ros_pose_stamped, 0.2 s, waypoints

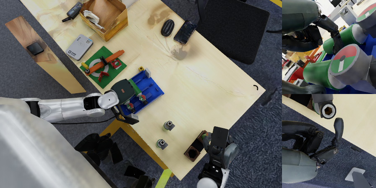R 418 -206 137, 35 68 -64, 89 -46 0, 36, tips 23 103 129, 3 150 141, -23 94 76, -48 99 82, -69 120 74. L 319 178 30, 7 23 -97, -98 21 -2, 45, tips 19 -62 78, 10 -147 141, -18 -102 65, -33 -120 76, -54 -128 64. Camera 180 -41 901, 23 20 -95, 66 -75 0
right_pose: {position: {x: 0.4183, y: -0.2059, z: 0.1372}, orientation: {x: -0.773, y: -0.473, z: -0.362, w: 0.219}}
right_gripper: {position: 0.0360}
right_thumb: {thumb_x: 0.0230, thumb_y: 0.1033, thumb_z: 0.1288}
right_index: {index_x: 0.0026, index_y: 0.1501, index_z: 0.1409}
right_middle: {middle_x: -0.0226, middle_y: 0.0941, middle_z: 0.0760}
right_ring: {ring_x: -0.0475, ring_y: 0.0988, ring_z: 0.0824}
right_little: {little_x: -0.0690, little_y: 0.1205, little_z: 0.0742}
left_pose: {position: {x: 0.3194, y: 0.1783, z: 0.0300}, orientation: {x: -0.624, y: 0.772, z: 0.068, w: 0.098}}
left_gripper: {position: 0.0445}
left_thumb: {thumb_x: 0.0194, thumb_y: -0.0618, thumb_z: 0.0782}
left_index: {index_x: 0.0103, index_y: -0.1473, index_z: 0.1413}
left_middle: {middle_x: -0.0179, middle_y: -0.1015, middle_z: 0.0654}
left_ring: {ring_x: -0.0329, ring_y: -0.1200, ring_z: 0.0759}
left_little: {little_x: -0.0541, little_y: -0.1281, little_z: 0.0639}

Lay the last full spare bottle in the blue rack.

right_pose: {position: {x: 0.4163, y: -0.2105, z: 0.1428}, orientation: {x: -0.772, y: -0.472, z: -0.365, w: 0.220}}
right_gripper: {position: 0.0421}
right_thumb: {thumb_x: 0.0230, thumb_y: 0.1031, thumb_z: 0.1289}
right_index: {index_x: 0.0026, index_y: 0.1499, index_z: 0.1409}
left_pose: {position: {x: 0.3193, y: 0.1783, z: 0.0297}, orientation: {x: -0.624, y: 0.772, z: 0.068, w: 0.097}}
left_gripper: {position: 0.0524}
left_index: {index_x: 0.0102, index_y: -0.1471, index_z: 0.1413}
